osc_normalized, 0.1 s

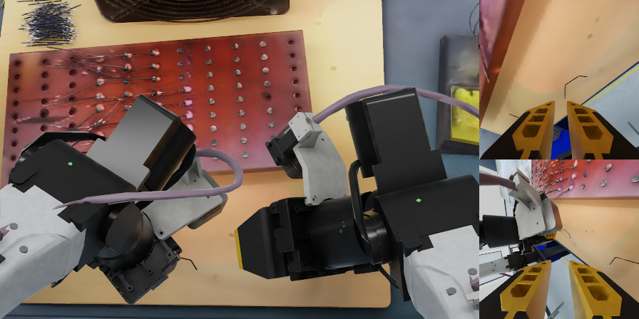R 237 -39 109, -1 76 -65, 22 -64 -74, 23. L 239 80 42, -1 -2 -100, -75 -66 1, 15. Camera 94 -89 864, 29 9 -95, 3 -100 -8

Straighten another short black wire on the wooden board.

[0.000, 0.000, 0.000, 0.000, 0.000, 0.000, 0.51, 0.000, -0.001, -0.002, 0.002, 0.004, 0.000, 0.68]
